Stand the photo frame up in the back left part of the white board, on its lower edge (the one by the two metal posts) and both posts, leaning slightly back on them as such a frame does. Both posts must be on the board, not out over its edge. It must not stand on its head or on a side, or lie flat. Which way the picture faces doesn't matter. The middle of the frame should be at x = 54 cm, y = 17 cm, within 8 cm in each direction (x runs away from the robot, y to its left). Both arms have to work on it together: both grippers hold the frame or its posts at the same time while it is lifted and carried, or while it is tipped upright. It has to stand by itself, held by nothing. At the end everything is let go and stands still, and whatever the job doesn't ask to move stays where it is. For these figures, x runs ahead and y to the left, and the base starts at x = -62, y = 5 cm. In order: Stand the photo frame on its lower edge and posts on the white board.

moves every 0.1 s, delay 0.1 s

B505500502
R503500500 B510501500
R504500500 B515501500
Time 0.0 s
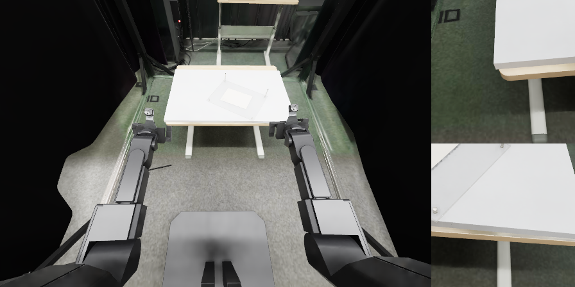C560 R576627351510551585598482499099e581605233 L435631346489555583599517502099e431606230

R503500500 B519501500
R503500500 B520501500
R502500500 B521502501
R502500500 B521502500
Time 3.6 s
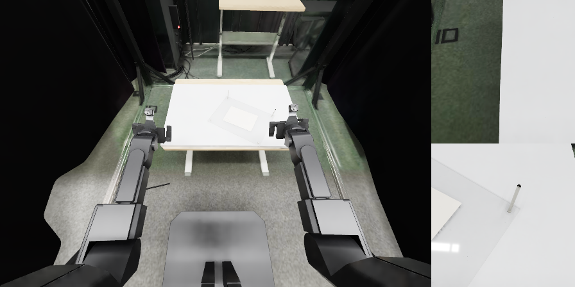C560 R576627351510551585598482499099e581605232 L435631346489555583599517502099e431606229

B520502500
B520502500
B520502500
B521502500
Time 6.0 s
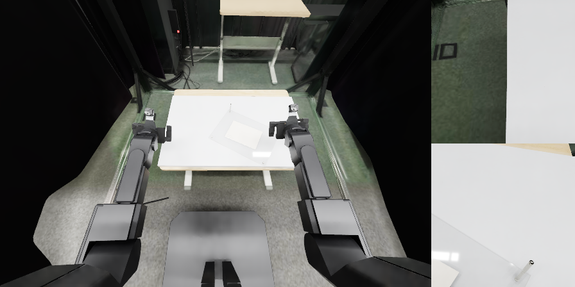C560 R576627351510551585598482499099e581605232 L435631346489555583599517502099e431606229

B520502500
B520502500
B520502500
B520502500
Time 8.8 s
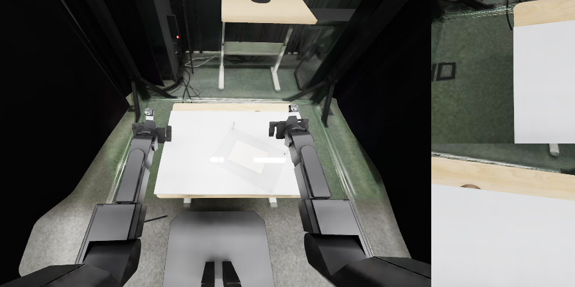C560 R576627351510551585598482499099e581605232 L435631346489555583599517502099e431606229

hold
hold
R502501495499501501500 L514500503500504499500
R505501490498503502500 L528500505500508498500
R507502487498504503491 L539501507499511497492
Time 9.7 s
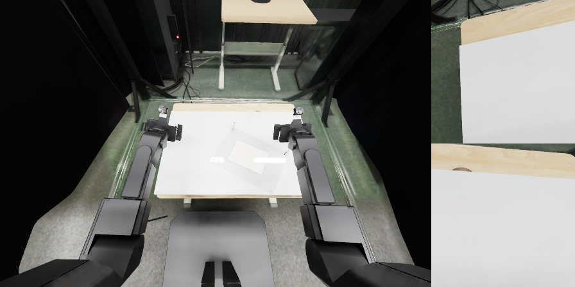C560 R580628345513555582599485494090e581606228 L451630350505555583598514485091e433606233

R502500488498504504495 L535504506499510497494
R504500485498505504500 L543503508499512496500
R502500490499503503500 L529501506499507498500
R501499491500502503495 L528502506499507498495
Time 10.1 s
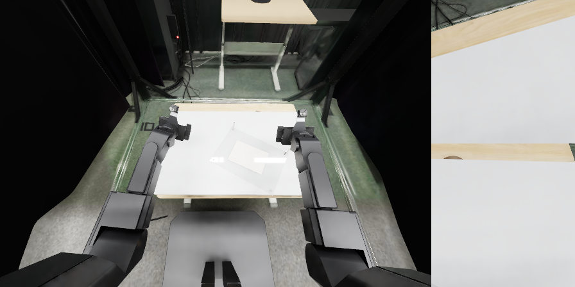C560 R582628342516558580599487490085e580606226 L462631351516555582596511473085e434605237

R503499488499503504495 L535503506499510497495
R505501484498505504500 L543503508499512497500
R503500489499503503500 L530502506499507498500
R501499491499503503494 L529503505499507498494
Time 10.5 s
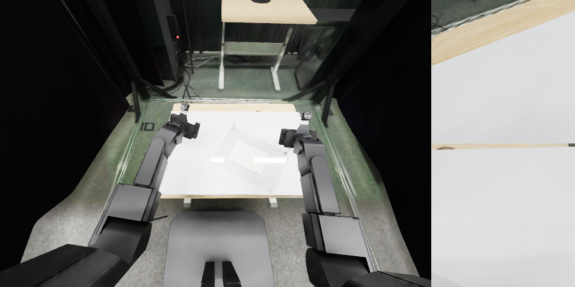C560 R584629338517561578599491486080e580606223 L474631354528554579592508461080e436605243

R504499489499504504494 L534505504498510497494
R505500485498504504500 L543504507498512497500
R502501488498503503500 L530501507499508498500
R502499490499503503495 L529502505499508498494
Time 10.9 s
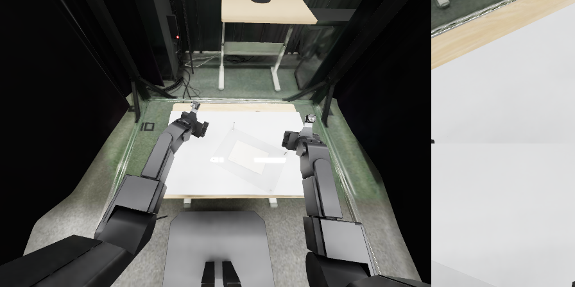C560 R585629334517564575598494483074e579606220 L485631356538554575587506451074e438604248

R502499489499504504495 L533504504499510498494
R505500485499504504500 L541504506498511497500
R502500489499503503500 L530501506499507497500
R503500489499503502494 L529503505499506499495
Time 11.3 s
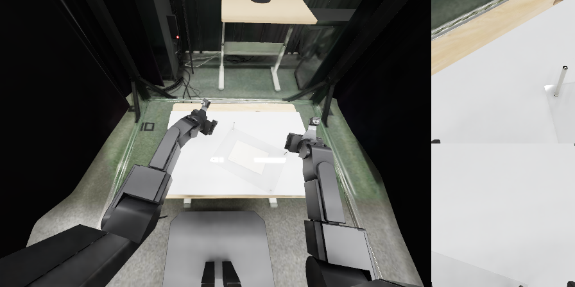C560 R588630330518566573598497478069e578607217 L498631359550553569580503440069e441602255

R502499490500502502494 L530506503498506499495
R503500488500502502500 L536504504498507499500
R503501488499502502500 L532500505499506499500
R502499493 L517502503499503500500
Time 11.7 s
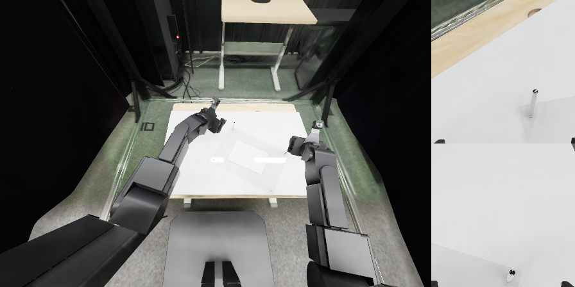C560 R589630327519568571597498476063e578606215 L508631361556552565576500435064e445600261

R501498495 L512505501
R501499494 L514505500
R502499493 L518502501
R502499493 L517499502e504495510
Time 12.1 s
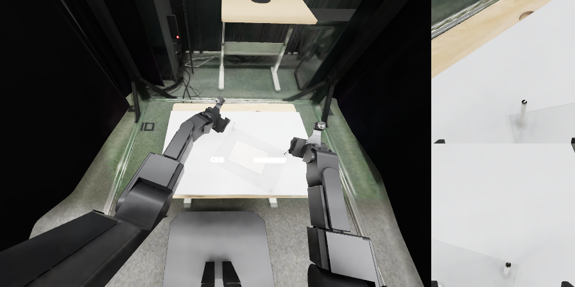C560 R590630325519568571597499475063e578606214 L512632361556553564575499434064e448599263

R502498495 L512500503e500494510
R502498496 L510502501
R503499495 L505504501
R503499495 L508504501
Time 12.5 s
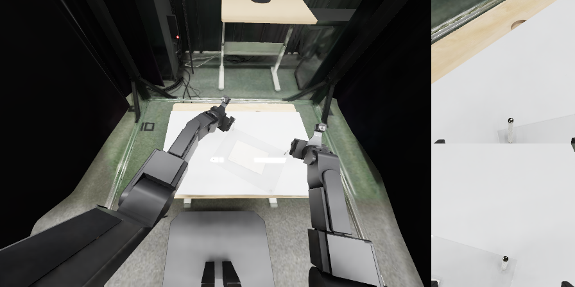C560 R590631324519568570597499475063e578606212 L517632362557552563575500433064e449598266

R502499495 L508502501
R501498497 L508500501
R501497498 L505499500
R502497498 L504501500
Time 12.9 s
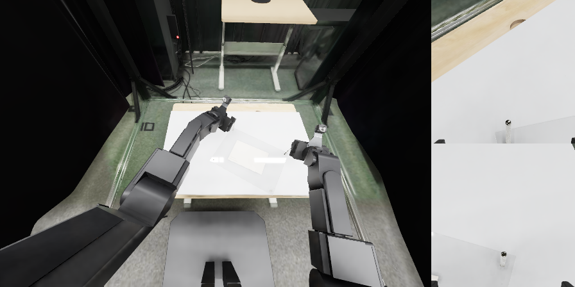C560 R590631323519569570597499475063e578606211 L518632362557553563575499433064e450598267

R501498498 L504501500
R501499499 L504501500
L503500500
hold
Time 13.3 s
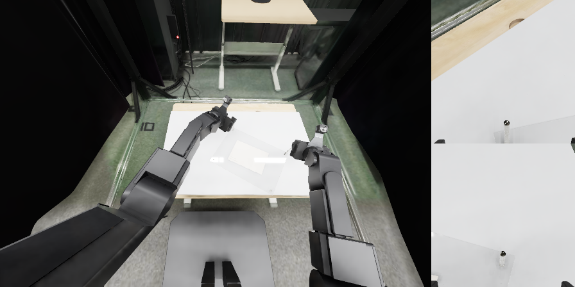C560 R590631322519568570597499474063e578606211 L519632362557553563574499433064e450597267

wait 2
R500506500e500507500 L500507500e500507500
R500514500e500514500 L500514500e500514500
R500520500e500521500 L500520500e500521500
R500527499e500526500 L500526500e500527500
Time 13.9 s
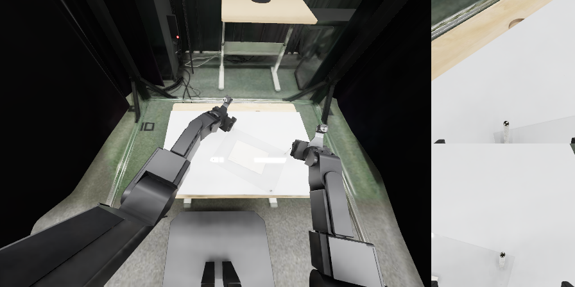C560 R590631322519568571597500474063e578606211 L519632362557553563574499433064e451597267

R500532500e500531500 L500531500e500531500
R500536499e500535500 L500535500e500535500
R500540499e500539500 L500538500e500539500
R501544498e501542500 L499538500e498543500
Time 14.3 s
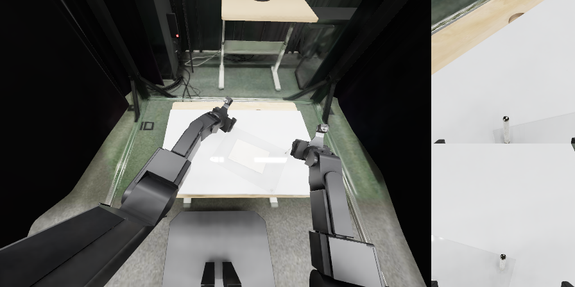C560 R591630323519566572597500475063e578606211 L520634362557553563574501433064e451597267

R500548497e501546500 L497538501e496547500
R499548497497501501500e501550500 L496538502e494550500
R498542497497501501500e501548501 L496533501e493548500
R497536497e501546501 L497526501e492546500
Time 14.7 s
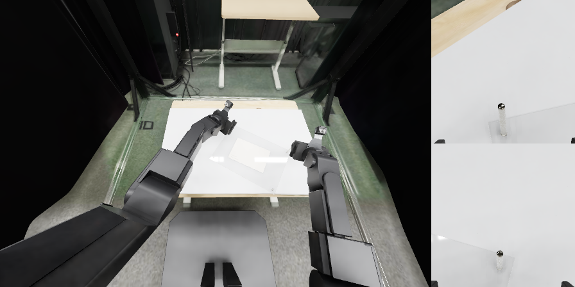C560 R591633323519566572597499475063e578606211 L520638362557553563574501432064e453597267

R497531498e502544501 L497521502e492544500
R497528499e502542501 L498519502e491542500
R497528499e502540501 L498518502e492540500
R497525500e502538501 L497515503e492538500
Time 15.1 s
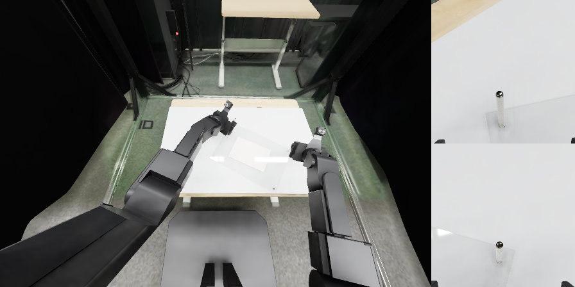C560 R591634323519568571597499474063e578606211 L520638362557554562574499433064e453597267

R497523500e502536501 L498515502e492536500
R498522500e502534501 L497516502e492534500
R498522500e502532501 L495517502e492532499
R499522500e502530501 L495518502e493531499
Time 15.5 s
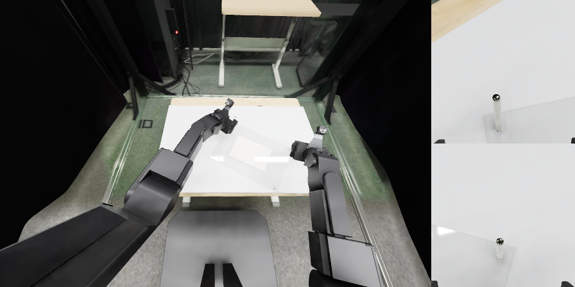C560 R591632322519568571597500474063e578606211 L521636362557554562574499433064e453597267

R498523501e501528501 L495517502e494529499
R498523501e501526501 L496518501e494527499
R498522501e501524501 L495517502e495525499
R499521501e501522501 L495518501e495523499
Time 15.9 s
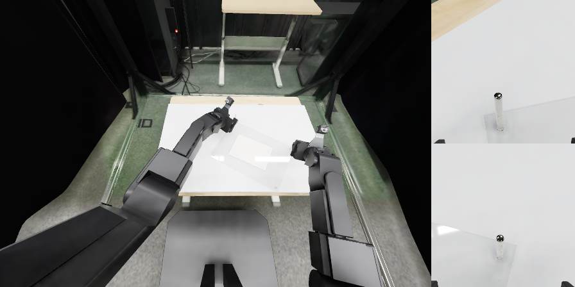C560 R591631322519568571596500474063e578606211 L521634362557554562574499433064e452597267

R499520501e501520500 L495516502e496521499
R499518501e501518500 L495514501e496519499
R499516501e501516500 L495512501e496517499
R499514501e501514500 L495510502e496515499
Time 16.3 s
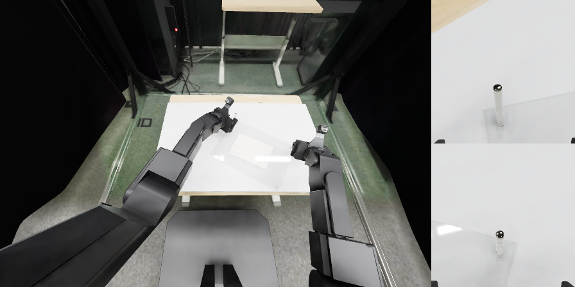C560 R591631322519568571596500474063e578606211 L521634362557554562574499433064e452597267

R500512501e501512500 L495508501e496513499
R501509501e501509500 L495506501e496510499
R500506501e501506500 L495503501e496507499
R500504500e501504500 L495501501e496504499
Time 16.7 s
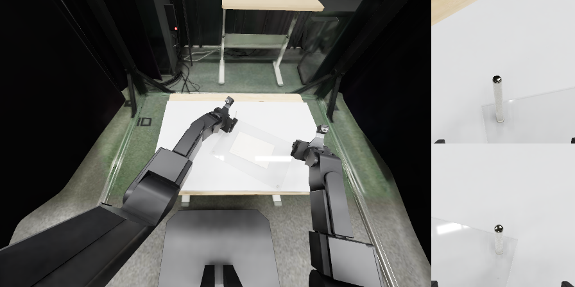C560 R591631322520568571596500473063e578606211 L521634362557554562574499433064e452597267

R500503500e501503500 L495499501e496503499
R500503500e501503500 L495499501e496503499
R500503500 L495500501
R500503500 L495499501
R500503500 L495499501
L496499501
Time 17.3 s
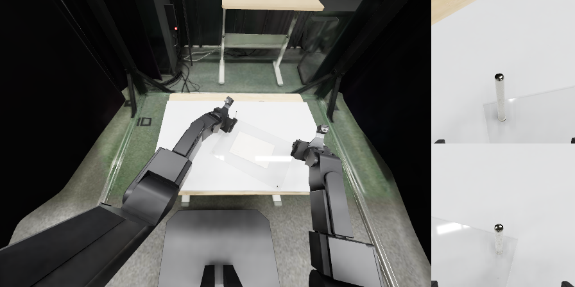C560 R591631322520568571596500473063e578606211 L520634362557554562574499433064e452597267

hold
hold
hold
hold
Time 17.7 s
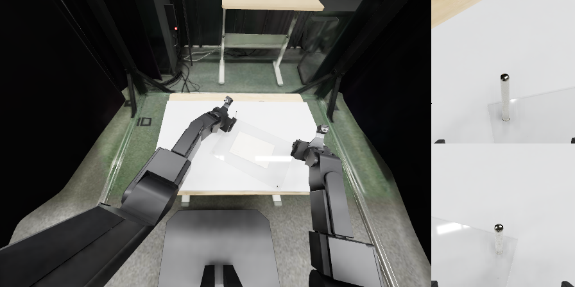C560 R591631322520568571596500473063e578606211 L520633362557553563574500433064e451597268

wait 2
R502510509 L506507507
R503518517 L511514513
R505527524499500501473 L517524519498500501473
R506528527499500501473 L525528519498501502473
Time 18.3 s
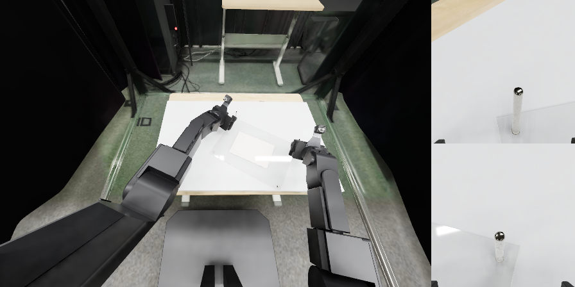C560 R591635326520567571596500473058e578606214 L520634367557550565575500434058e453595271

R506523520498500501485 L522527511497501503485
R504518513498500501493 L514524505496501503493
R503514511500500500493 L509521503497501502492
R502509508500500500466 L506520498496500503467
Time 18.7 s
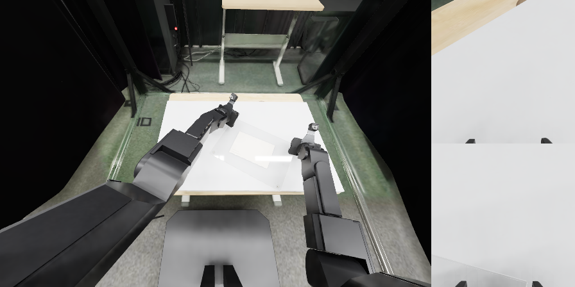C560 R593642333519568571596500474031e579607221 L527639374558550565575500434030e460587281

R500504504499500500472 L506511497497501503472
R500500502500500500485 L505506497499501502486e502497504
R501499502501500500494 L502507497499501502495
R501499502500500500494 L502506497499501502495
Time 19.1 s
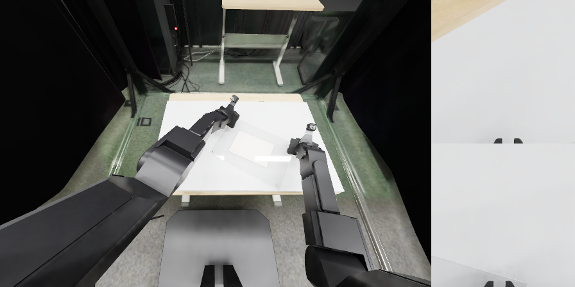C560 R593644334519568571597500474006e579607222 L528641374557551564575499434006e461585284

R501500502500500500494 L502506497499501501495
R496499501501498500494 L492506492499499501494
R490499499500497500494 L484506486499496501494
R482500497500494500494 L474505478500494500494
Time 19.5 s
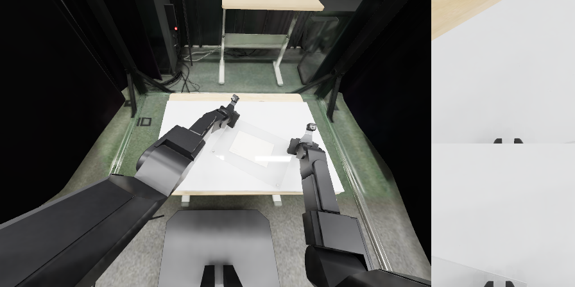C560 R593644334518568571597500475006e579606222 L527641373556553564575500434006e460586282

R476500495501492500494 L468505474500493499494
R476500493500493500494 L470503476500493498494
R475501492500493501494 L471503476500493498494e473520466
R472500493500492501494 L469503475500493499494e473518466
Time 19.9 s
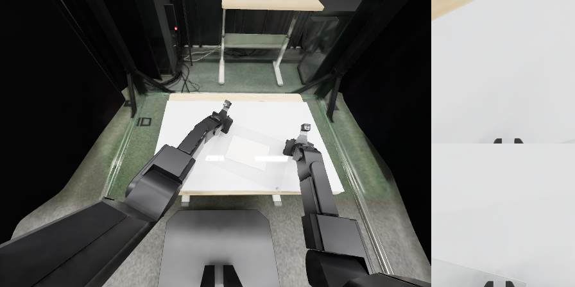C560 R586644333513568572598500483006e579606221 L517641366550552569581500441006e453596269

R474500492500493501494 L469504475501495501494
R474499492500493501494 L470503475500494500494
R472499492501493501494 L469504473499493500494
R472499493501493501494 L469504475500493500494
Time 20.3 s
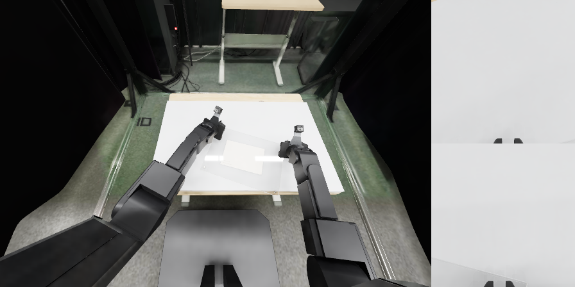C560 R580644332507568573600500491006e579606219 L509641359545552573585500447006e446601260

R471500492500493501494 L469504474500493500494
R469499492500492501494 L467504473499493500494
R470499492501493501494 L468504474499493500494
R469499491501493501494 L468504474499493500494
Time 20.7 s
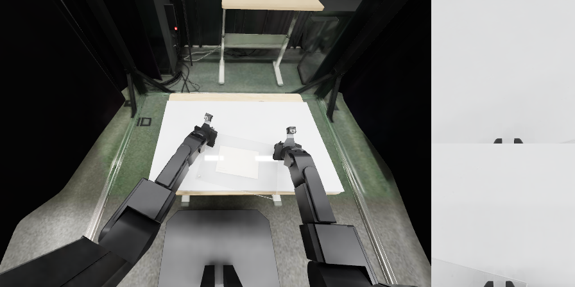C560 R571644330500568573600499501006e579606217 L497641349538551577590500456006e440605246

R467499491500493501494 L467504473499492500494
R468499491500493501494 L468504473499493500494
R467499491501493501494 L468504473499493500494
R467499491501492501494 L467505471499493500495
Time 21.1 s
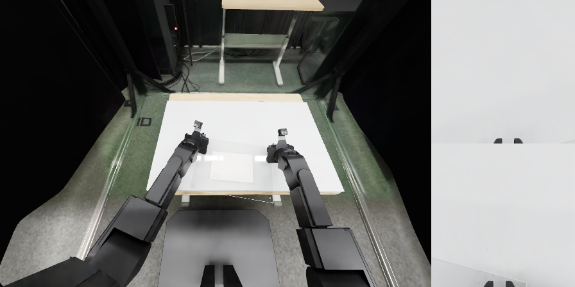C560 R562644328494568573600499510006e578606216 L487641341531551580593500464006e436606234

R468499491500493502494 L469505472499493500495
R467499490500493502494 L469505472498493500494
R466499490500492501494 L468505471498492500494
R467499490500493501494 L469505471499492500495
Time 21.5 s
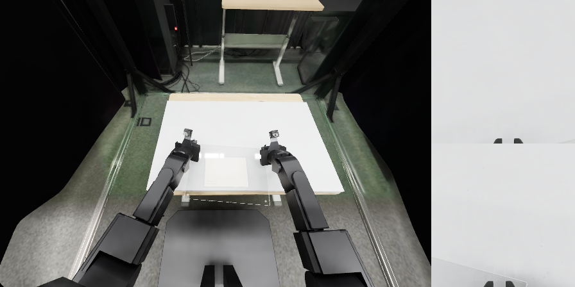C560 R553644326487568572598499519006e577607215 L477641332524551583596500472006e432606223

R473499492500495502494 L476505477498495500494
R480499493500497502494 L483505483498496500494
R485499494500498502532 L489505489498498500532
R489499495500499501532 L493505492498498500533
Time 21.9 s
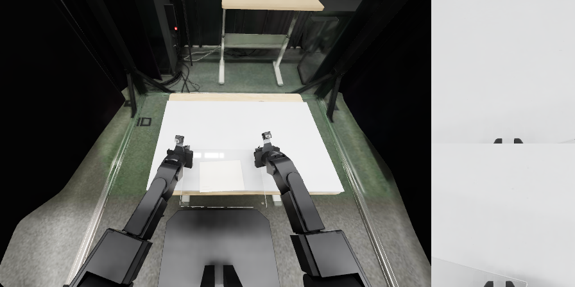C560 R547644324483568571597499524009e576607215 L471641326519551584597500478009e430605216

R491498496501499501526 L494503495499499500526
R491497497501500502507 L496500499500499500506
R492498496 L496500499
R492498496 L496499499
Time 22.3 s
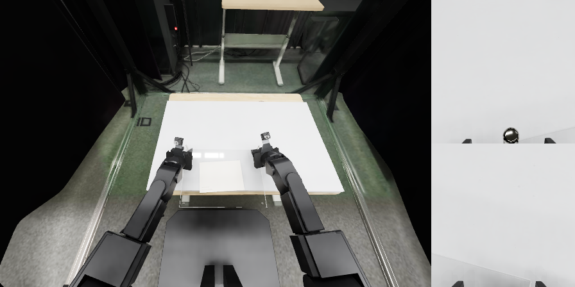C560 R546644324483569571597499525037e576607215 L470642324519552583598500478037e430605214

R494499497 L496499499
R499492490502497498509 L496494490502502503509
R502486481505495495509 L497487480504504505509
R503483471508491490507 L499481470507508510507
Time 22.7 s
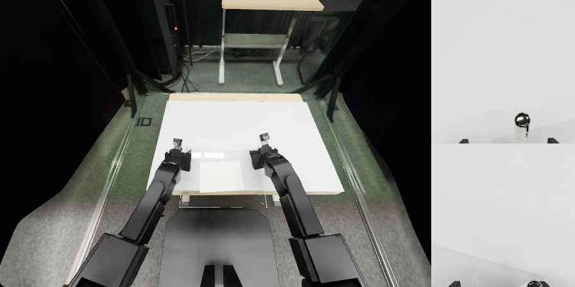C560 R544642321481567572596498527042e576606211 L468642322518553583597503478042e428604212

R506484467510489487500 L503479467509511512500
R504484466511488487500 L510480465510512512500
R500485464510488487500 L511482464510512512500
R499491475506492492500 L512489475505508506500
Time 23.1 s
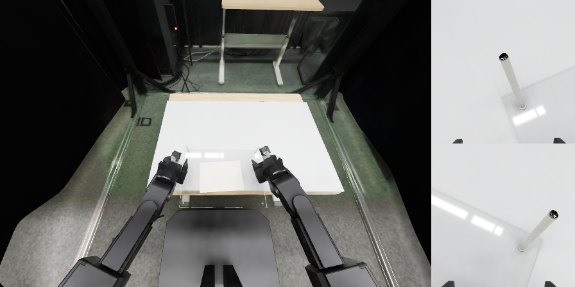C560 R544636310481560577591481537046e582603200 L466637311518547586592522469046e421600203

R498493476506492493500 L511490475505508507500
R498491473509490490500 L511487472508510510500
R499495473505492492500 L511490473505508506500
R497499469504492492500 L512496468504508507505
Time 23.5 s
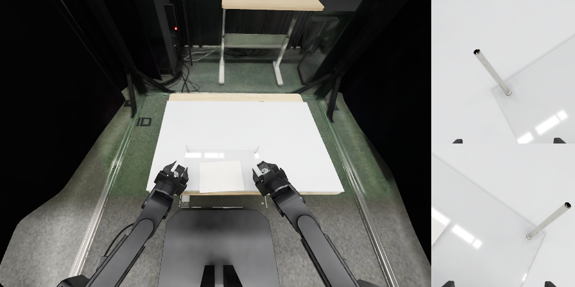C560 R543632298478554581581464546046e588597190 L468633299522542588583539461046e415595195

R496494471509491489500 L514492468508510510505
R497497473506492492500 L512493473505508506500
R495503469504492492506 L512499469504508507500
R495499470509490489506 L514495469508510510500
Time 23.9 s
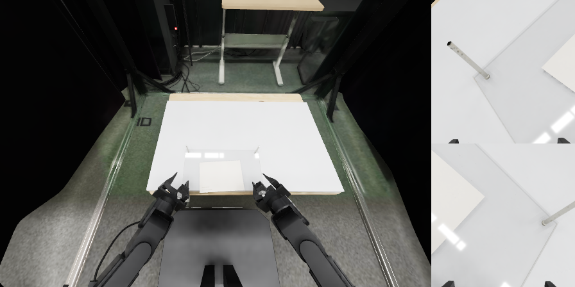C560 R541631287476548584571450549047e592591182 L470632288525538589573553456050e412590188

R495502473505492493500 L513498473504508506500
R494508469503492492500 L513502469503508507500
R495504471509490489500 L514499469508510510500
R497509474503492492500 L511503476504507505500
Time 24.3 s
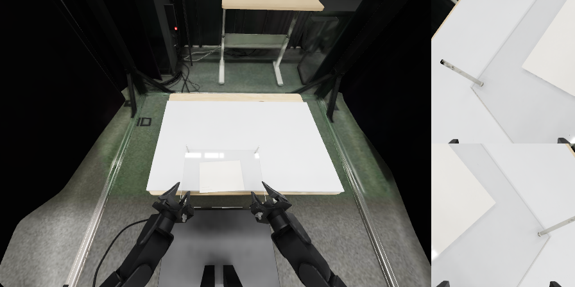C560 R538628278472539587558435548051e594587176 L473630278530532590559568456050e410587183

R497518470501492491500 L511510472502507507500
R495515471507490488500 L511511470506509512500
R493522465507488486500 L513516465506511513506
R493529462505487486500 L512523462504512513506
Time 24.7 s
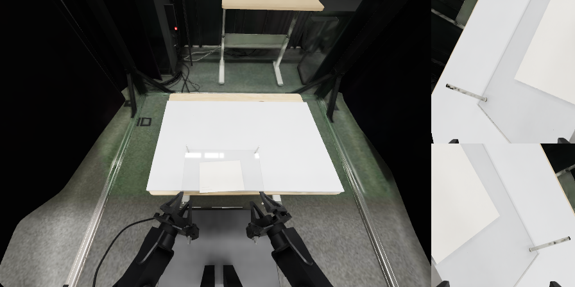C560 R534628269466532588543422545051e596583172 L477630269536527589544580458051e409584180

R496530470506487485506 L510524471505511514505
R497530474507488485506 L509524476506511514500
R501525482502493491500 L507519484503507508500
R502527487501493492500 L506520488502506507500
